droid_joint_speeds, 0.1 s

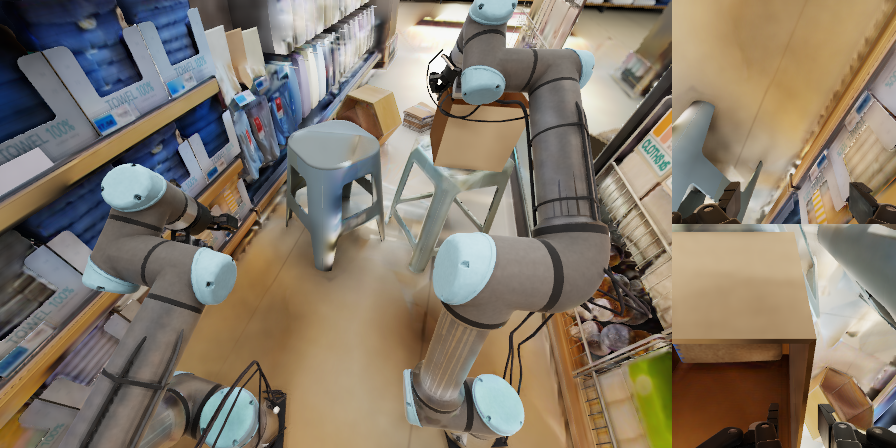R joints 81 -76 47 -100 -92 2, 702 -294 635, 61 -13 -78, 21 98 0, 35. L joints 72 -126 112 -104 -82 -17, 377 365 438, 49 0 -87, -2 100 -1, 87. Camera -111 67 969, 68 -3 -73, -4 -100 -1

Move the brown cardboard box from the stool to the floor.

[0.00, 0.00, 0.00, 0.00, 0.00, 0.00, 0.64, 0.00, 0.00, 0.00, 0.00, 0.00, 0.00, 0.01]
